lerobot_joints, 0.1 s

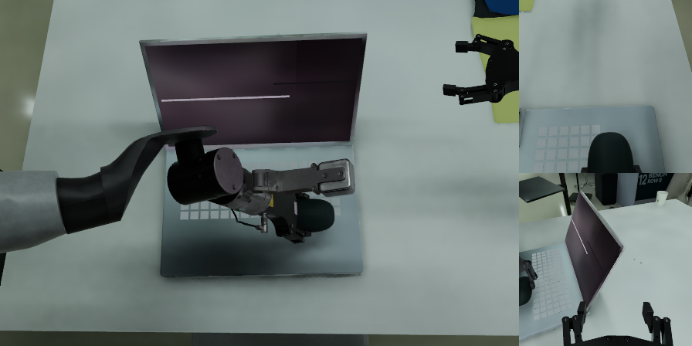R joints 73 64 -86 -66 68 -5 65, 523 -256 246, 31 88 -37, 94 -33 0, 70. L joints -77 35 100 -106 -57 42 -18, 341 -32 84, 3 -53 -85, -100 -4 -1, 57. Camera 138 4 864, 33 4 -94, 3 -100 -4
{"right_j1.pos": 73.1, "right_j2.pos": 64.3, "right_j3.pos": -85.7, "right_j4.pos": -65.7, "right_j5.pos": 68.1, "right_j6.pos": -4.8, "right_j7.pos": 64.8, "right_grip.pos": 99, "left_j1.pos": -76.6, "left_j2.pos": 35.1, "left_j3.pos": 100.2, "left_j4.pos": -105.8, "left_j5.pos": -57.3, "left_j6.pos": 42.4, "left_j7.pos": -18.4, "left_grip.pos": 81}

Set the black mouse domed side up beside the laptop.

{"right_j1.pos": 73.1, "right_j2.pos": 64.3, "right_j3.pos": -85.7, "right_j4.pos": -65.7, "right_j5.pos": 68.1, "right_j6.pos": -4.8, "right_j7.pos": 64.8, "right_grip.pos": 100, "left_j1.pos": -74.9, "left_j2.pos": 32.8, "left_j3.pos": 98.5, "left_j4.pos": -105.3, "left_j5.pos": -60.0, "left_j6.pos": 44.8, "left_j7.pos": -14.1, "left_grip.pos": 71}
